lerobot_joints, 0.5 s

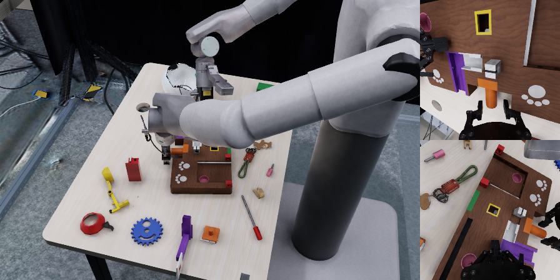R joints 51 22 -85 -49 1 -27 52, 405 -61 42, -16 56 -82, 78 57 24, 0. L joints -65 16 110 -48 28 -26 -23, 501 40 25, 16 -39 -90, -21 88 -42, 41. Camera 167 853 984, 17 -67 -72, -97 -24 0
{"right_j1.pos": 51.4, "right_j2.pos": 22.0, "right_j3.pos": -84.8, "right_j4.pos": -49.4, "right_j5.pos": 0.8, "right_j6.pos": -27.0, "right_j7.pos": 51.9, "right_grip.pos": 0, "left_j1.pos": -65.1, "left_j2.pos": 15.5, "left_j3.pos": 110.3, "left_j4.pos": -47.9, "left_j5.pos": 27.8, "left_j6.pos": -26.5, "left_j7.pos": -22.6, "left_grip.pos": 59}

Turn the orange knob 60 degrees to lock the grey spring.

{"right_j1.pos": 51.3, "right_j2.pos": 22.0, "right_j3.pos": -84.9, "right_j4.pos": -49.2, "right_j5.pos": 0.8, "right_j6.pos": -26.9, "right_j7.pos": 52.0, "right_grip.pos": 1, "left_j1.pos": -66.7, "left_j2.pos": 4.2, "left_j3.pos": 111.4, "left_j4.pos": -39.2, "left_j5.pos": 22.6, "left_j6.pos": -27.4, "left_j7.pos": -41.5, "left_grip.pos": 60}
